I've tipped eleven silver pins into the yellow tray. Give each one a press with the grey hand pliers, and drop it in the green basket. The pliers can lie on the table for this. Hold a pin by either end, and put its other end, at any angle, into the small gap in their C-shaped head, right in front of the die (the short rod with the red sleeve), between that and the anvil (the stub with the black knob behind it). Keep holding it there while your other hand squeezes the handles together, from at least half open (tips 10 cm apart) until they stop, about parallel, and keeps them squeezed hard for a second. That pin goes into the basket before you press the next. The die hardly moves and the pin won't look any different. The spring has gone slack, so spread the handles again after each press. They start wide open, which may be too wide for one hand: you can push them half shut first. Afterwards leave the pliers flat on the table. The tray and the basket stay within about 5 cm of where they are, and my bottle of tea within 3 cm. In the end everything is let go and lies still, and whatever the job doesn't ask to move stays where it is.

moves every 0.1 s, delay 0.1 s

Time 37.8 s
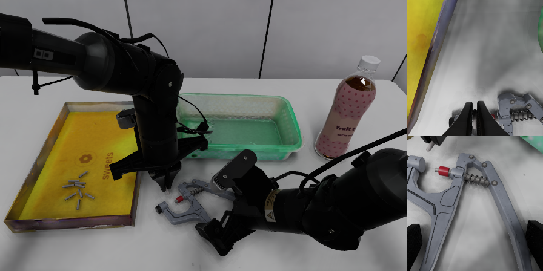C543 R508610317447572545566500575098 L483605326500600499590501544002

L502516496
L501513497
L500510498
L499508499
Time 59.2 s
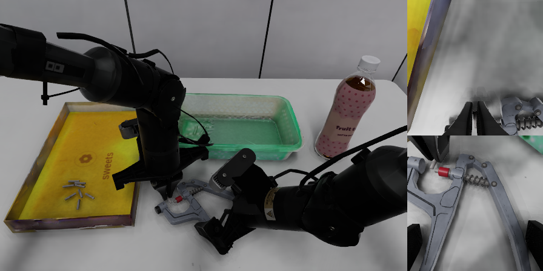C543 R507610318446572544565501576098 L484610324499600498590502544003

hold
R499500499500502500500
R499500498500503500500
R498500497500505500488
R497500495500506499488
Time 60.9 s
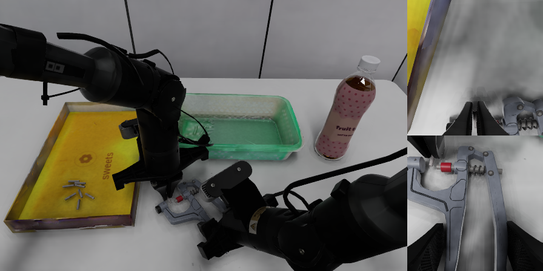C543 R506611314458573553579501562055 L484610324499600498590502544003

R497497503502500501460
R498497502502500501460
R498497502502500501460
R498497502502500501460
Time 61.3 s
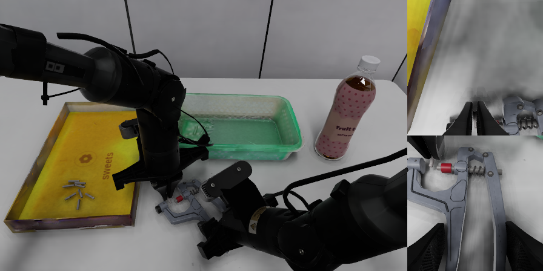C543 R506611314458573554579500562054 L484610324499600498590502544003

R498498502501500501460
R498498502
R498498501
R499498501
R499498501
R499498501
R499498501
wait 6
R499499501500500500515
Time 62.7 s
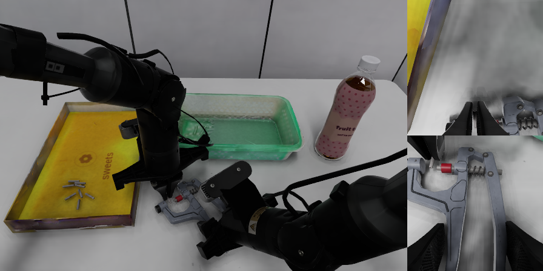C543 R506611314457573554579500562054 L484610324499600498590502544003

R499499501500500500515
R499499501500500500512
R502504497
R504507496498499498500
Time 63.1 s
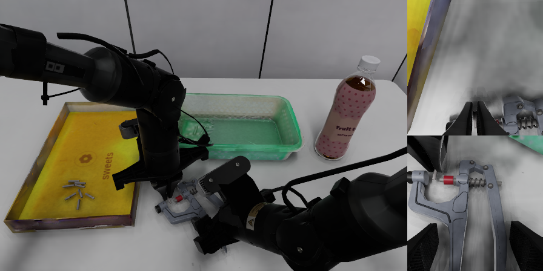C543 R504609315456570556579501562067 L484610324499600498590502544003

R504507496498499498500
R504506496
R503506496
R503506496
R503505496
R503505497
R502504498
R501502499
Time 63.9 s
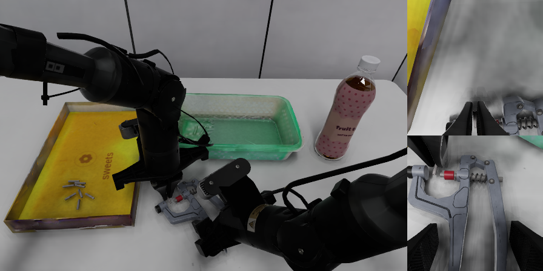C543 R505610314456572555578500562067 L484610324499600498590502544003

hold
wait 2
R500493500 L501486503502497499498
R500487500 L503473507503495497498
R501484500 L505460512505491495498
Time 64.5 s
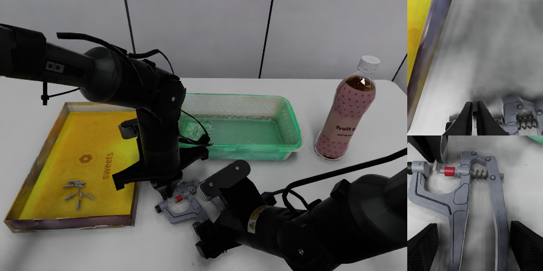C543 R505610314457573553578500563067 L484608325500600499589501546003

R501483500 L507452515506489494498
R501484500 L506451516506487493498
R502488500501503501500 L509462524506487493498
R503492499501505500500 L512473533506487493498
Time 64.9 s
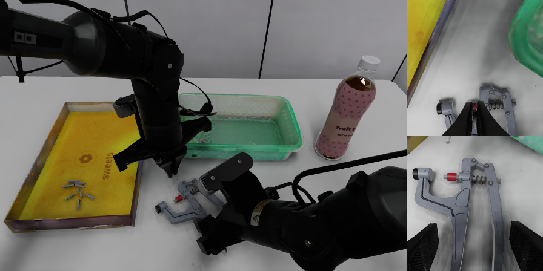C543 R506606314457572554578500562067 L487595330506600507583491554003

R503494498501507500500 L514480539506487493498
R501495498501505501500 L509489528503490495498
R500494500501504501460 L509494528503490495498
R500494501502503501460 L511497532503489495498
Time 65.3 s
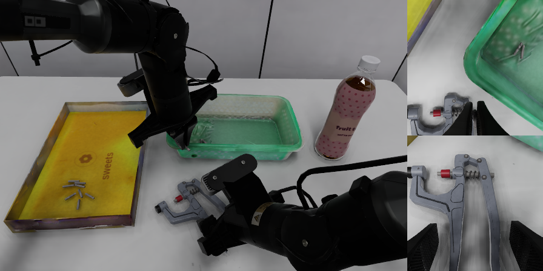C543 R507606312461574555582500557053 L491591341511598515576482563003

R499494501503503501460 L515497539504488493498
R499493502503502502473 L511497530503490495498
R499494502503502502485 L510502530504490495498
R499494502503502502500 L511507533504489494498
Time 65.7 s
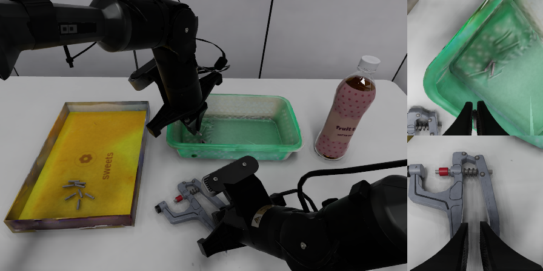C543 R508606312463574556583500555004 L496592352515597520568475569003

R499494502503502501500 L512510537505488493498
R499495502502504501500 L510520532504490494498
R500496502502504501500 L508528527504493496498
R499495502503503501500 L504522519503496497498
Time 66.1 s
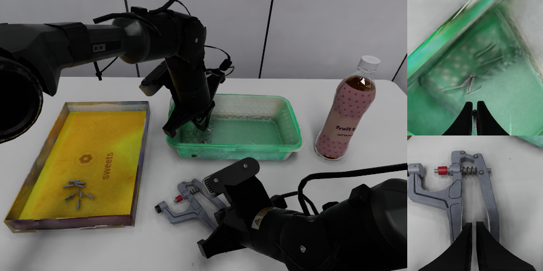C543 R508607311464574557585500553003 L501600360517596524559471575003

R499501503503502501500 L501510513503498498514
R499508503503501501500 L499498510503499498509
R499512503 L497481507503499498505
R498511502 L494469505
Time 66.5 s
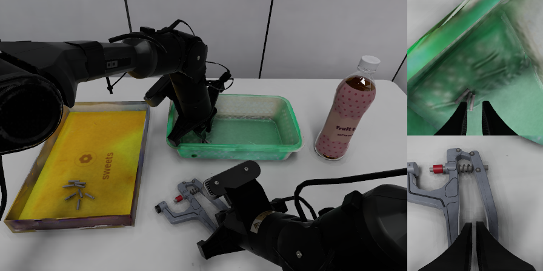C543 R509609312465573558586500551003 L501604361517595525558470576012

R497505502 L485461500500494499500
R497499502 L476456495498490500500
R497497502 L478466495497490500500
R500496503502497501500 L470480491496489501500
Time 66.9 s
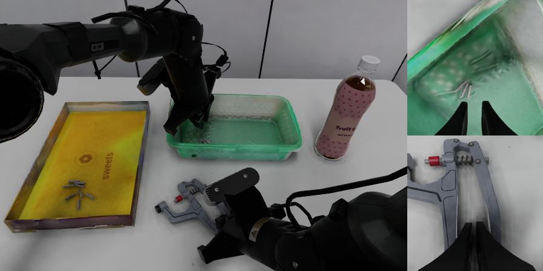C543 R508611312465573559586500551003 L497593360516595525552470580012

R503496505502494501500 L463490486495488501500
R503496505502493501500 L464494486496489501500
R505496506502493501500 L463492487497488500500
R506496506502493501500 L462491488498487499500
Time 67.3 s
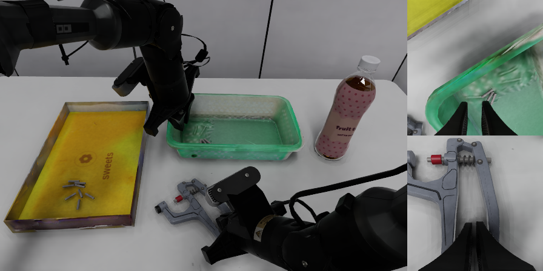C543 R509611312461573556582500558003 L486593354511597520543478587012

R506496506501494501500 L467491490499488499500
R506496506501494501526 L466491489498488499500
R506496506501493501526 L463492488498487500500
R505496505501493501514 L467492489498488500500
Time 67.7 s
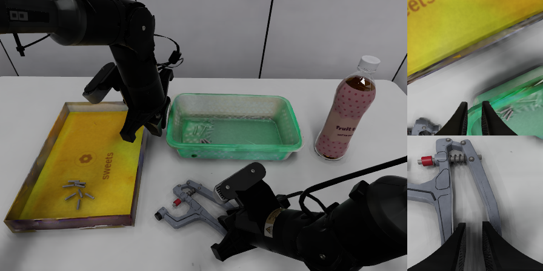C543 R511611314457573553577500563026 L475592349508598516532482593012

R502496503501495501515 L466493488498488499500
R501496502501498501514 L463493487498487500500
R500496502501500501508 L467493488498488500500
R500496502501500501516 L466493487498487499500
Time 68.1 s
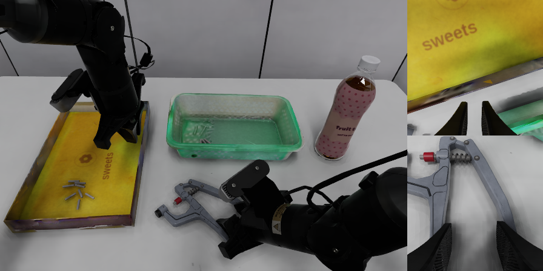C543 R512611314454573551575500566041 L464592344504599513519486597012

R500496502501500501515 L463494485497487499500
R499496501501500501508 L467494487497489499500
R499496501 L466494487497488500500
R499496501 L465494484496487499500
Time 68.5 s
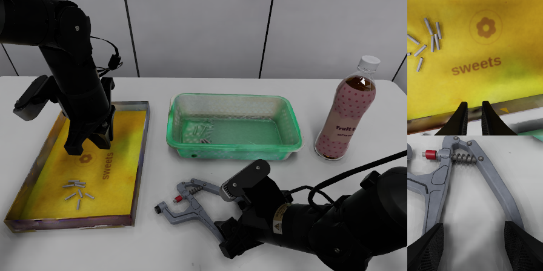C543 R512611314454573551575500566056 L453591339502599510508490599012

R499497501 L468495484497488499500
R499498501501500500492 L466497483496487499500
R499499501500500500492 L467498482496487500500
L471498484496488500500
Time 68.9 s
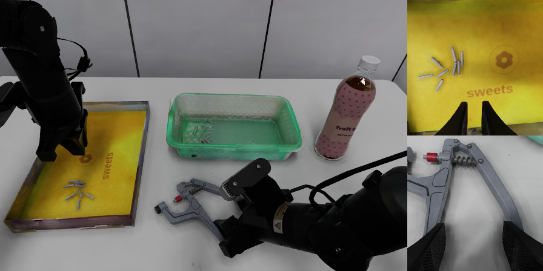C543 R512611314454572552575500566049 L442591334501600506495494600012

R500496501 L477503487496488500500
R500494501 L483508490496489500500
R500494500 L487510492496489499500
R500495500 L490510494497491499500
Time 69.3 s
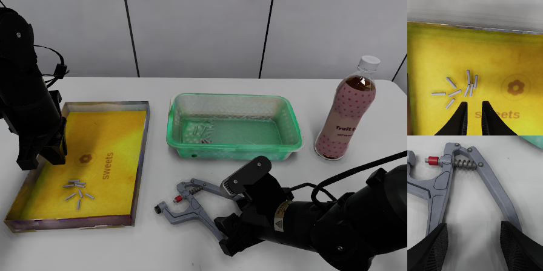C543 R512609314453572552575501566049 L436593330499600502484498599012

R500497500 L493507497498493499500
R500497501 L496507498498496499500
R499496501 L498508500499497499500
R499495501 L499509500
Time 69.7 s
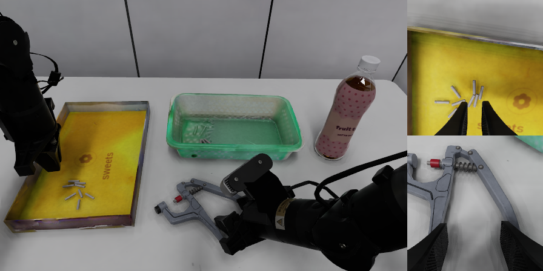C543 R512608314453572551575501567049 L434596329499600499480501598012

R499495501 L499510500500497499500
R499494502 L499509500500497499500
R499495502 L499507501500497499500
R499497502 L499505501
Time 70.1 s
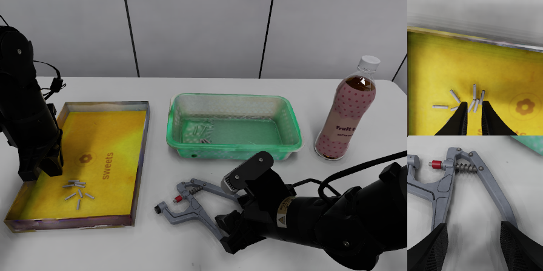C543 R512606314454572551574501567049 L434599329499600499479501598012

R498498502 L499502501
R498498502
R498499502
R498498503
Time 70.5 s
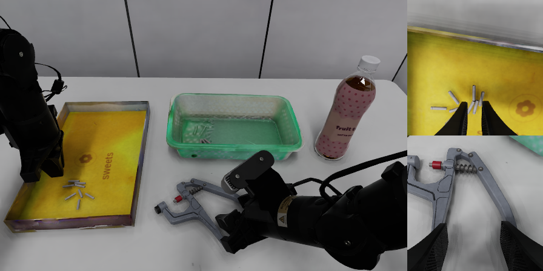C543 R513606314454572551575501567049 L434599329499600499478501598012

R499499503
R499499502
hold
hold
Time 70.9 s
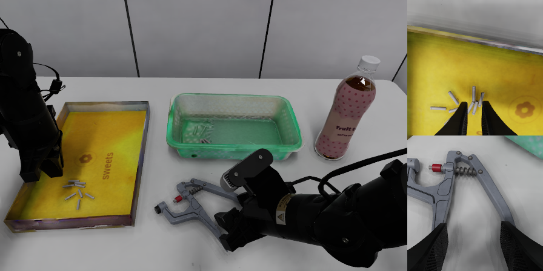C543 R512606315454572551575501567049 L434599329500600499477501597012

hold
R497500502500498500540 L496509499
R494501504500495500540 L493518497500502500500
R492501506500493500536 L493523497
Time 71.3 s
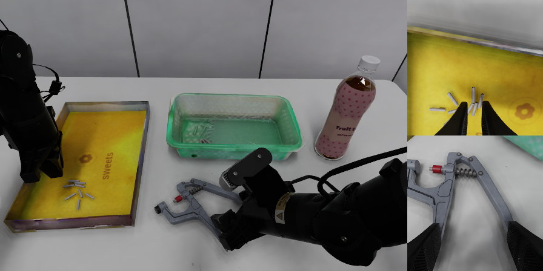C543 R511605315453572551574500568081 L433601329500600499476501597012

R491503506500492500517 L495522498500503500500
R492504505499492499506 L498516500
R492505505499492499500 L499512500
R495508503499494499500 L500509500
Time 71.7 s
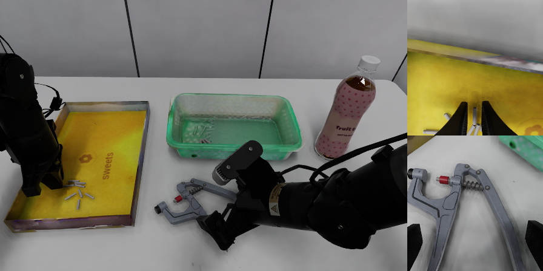C543 R508605318448571547567500574098 L432608329500600499477501597012

R499511500499497499500 L500507500
R501513499 L500504500
R500512500
R500511500 L503500500
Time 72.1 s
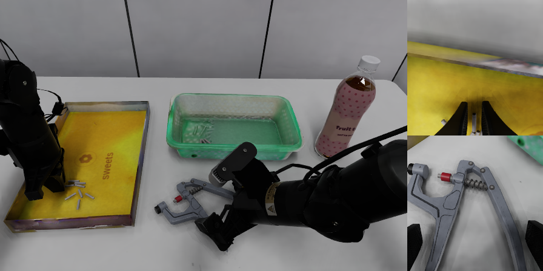C543 R507608318448573545565500576098 L432609329500600499477501597012

R500510501 L506499500
R500507501 L507499500
R501505500 L508499501
R501503500 L506499502
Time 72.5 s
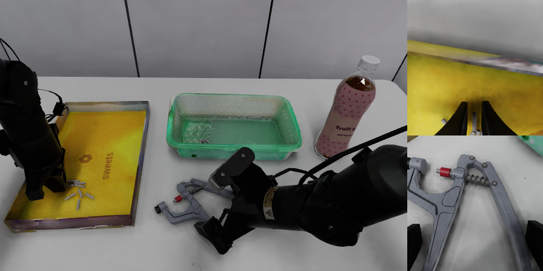C543 R507610318448572545565500576098 L433609329500600499478501597012

R501503500 L505498502
R501503500 L504500502
R501503500 L503502503
R502503500 L503502503
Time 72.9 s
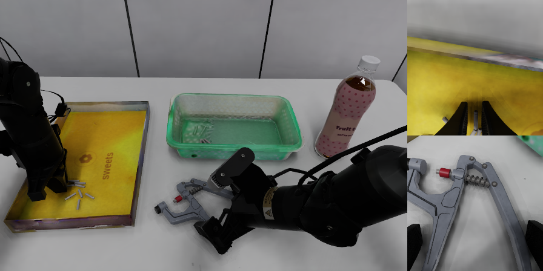C543 R507610318447572545565500576098 L433610328500600499478501597012

R501502499 L503501502
R501502499 L503500502
R501502498 L503500502
R501501498 L503500502
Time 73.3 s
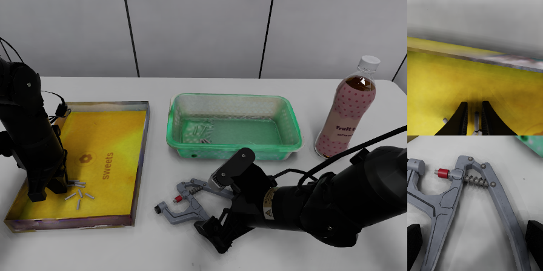C543 R507610318447572545565500576098 L433610328500600498478502597012

L503500502
L503500502
L503500502
L502500502
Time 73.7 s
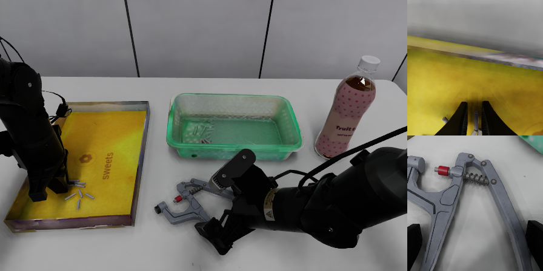C543 R507610318447572545565500576098 L433610328500600499478501598012

hold
hold
hold
hold
L499500500500500500489
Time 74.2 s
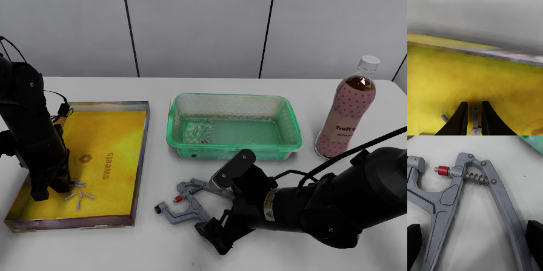C543 R507610318447572545565500576098 L434610329500600499478501598007

L499501500499500500489
L499501500
hold
hold
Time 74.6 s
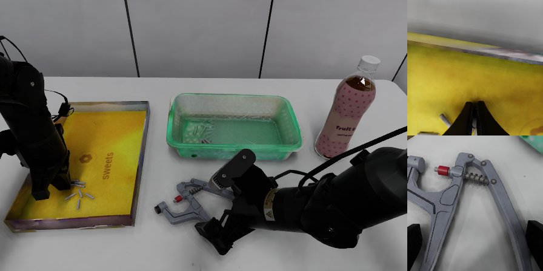C543 R507610318447572545565500576098 L434610329500600499478501598003

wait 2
L499494499
L500487499
L504479499500508500498
L507472498500516500498
L510467498500523500498
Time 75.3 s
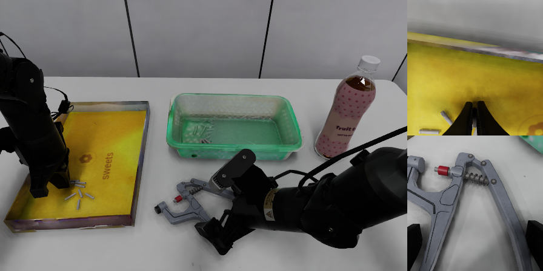C543 R507610318447572545565500576098 L434607329500600498484502599003

L512466498500525500498
L509475498500517500498
L505483497500510500498
L502490498501504500498
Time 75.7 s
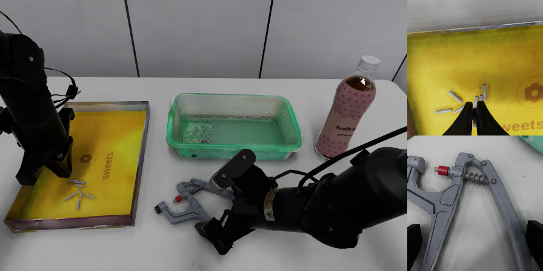C543 R507610318447572545565500576098 L437601329500600498504502600003

L501492498
L501492498
L501492498
L501494498
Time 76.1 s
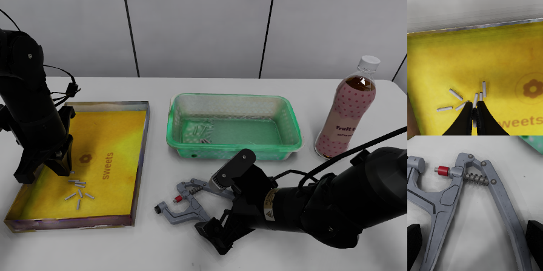C543 R507610318447572545565500576098 L437599330500600500505500600003

L500497497
L500499498
hold
hold
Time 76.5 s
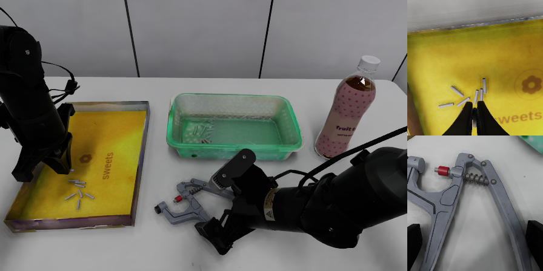C543 R507610318447572545565500576098 L438598329500600499506501600003

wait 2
L509500500499507500498
L517500500500515500498
L527500501500521500498
L532500503500524500498
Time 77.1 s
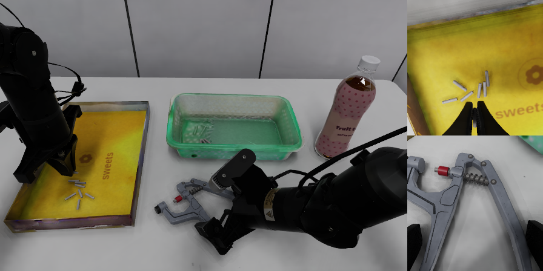C543 R507610318447572545565500576098 L442598328500600499519501598003

L537500504500524500498
L540501503500524500498
L543502503500523501498
L543502503500522501498
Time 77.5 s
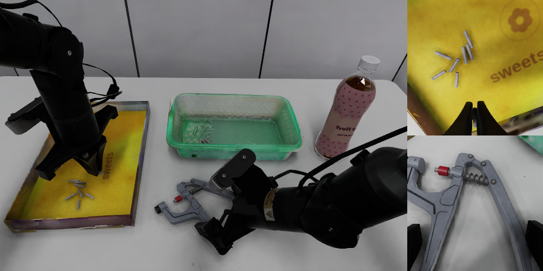C543 R507610318447572545565500576098 L456597328501600499545501590003

L532502503500516501498
L532502503500516501498
L535502504500517501498
L530502504500515501498
